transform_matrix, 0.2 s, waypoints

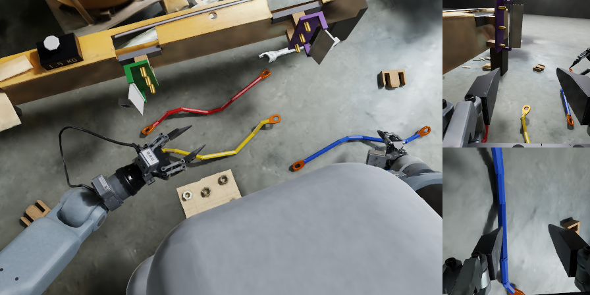R 147 -471 98, 56 -16 -81, 77 -26 58, 48. L 293 16 309, 24 -97 -7, -97 -25 6, 55. Camera 101 23 1206, 16 -6 -98, -35 -94 0
right matrix: 0.307 0.770 0.559 0.147 0.951 -0.263 -0.161 -0.471 0.023 0.581 -0.814 0.098; gripper: 0.048
left matrix: 0.078 -0.967 0.242 0.293 -0.054 -0.246 -0.968 0.016 0.996 0.062 -0.072 0.309; gripper: 0.055

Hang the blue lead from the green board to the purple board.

right matrix: 0.342 0.785 0.516 0.136 0.940 -0.291 -0.180 -0.471 0.009 0.546 -0.837 0.090
left matrix: 0.078 -0.967 0.242 0.293 -0.055 -0.246 -0.968 0.016 0.995 0.062 -0.073 0.309
